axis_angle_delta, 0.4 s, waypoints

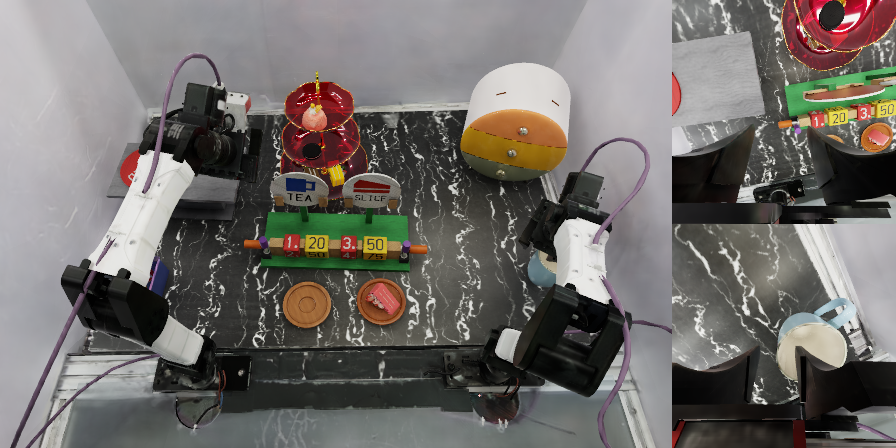R 234 -428 100, 39 -27 -88, -56 -83 0, 46. L 348 211 250, 58 -15 -80, -22 -98 2, 66. Camera -189 3 940, 51 1 -86, -1 -100 -2

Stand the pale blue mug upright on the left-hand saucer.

right position: 0.0 0.0 -0.6; rotation: -0.24 -0.27 0.93 1.0; gripper: 0.0
left position: -8.4 11.3 -3.2; rotation: 0.07 0.40 0.91 16.7; gripper: 6.6
